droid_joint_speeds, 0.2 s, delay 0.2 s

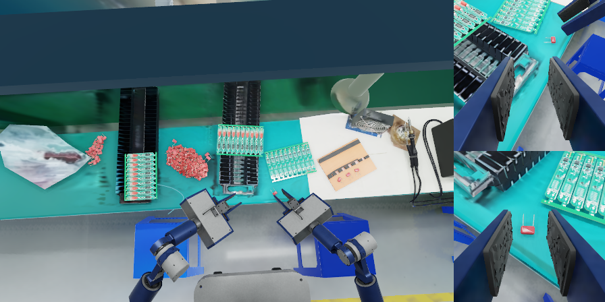R joints -78 86 72 -105 18 69 -13, 528 -103 50, 61 40 -68, 55 -83 0, 27. L joints -111 -93 125 -106 -27 77 16, 517 62 121, 38 -66 -65, -87 -50 0, 26. Camera 446 88 1162, 22 -1 -97, -6 -100 0

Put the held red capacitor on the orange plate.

[0.01, -0.02, 0.00, 0.09, 0.07, -0.09, -0.08, 0.69, 0.01, 0.03, -0.02, -0.04, -0.02, 0.02, 0.00, 0.70]
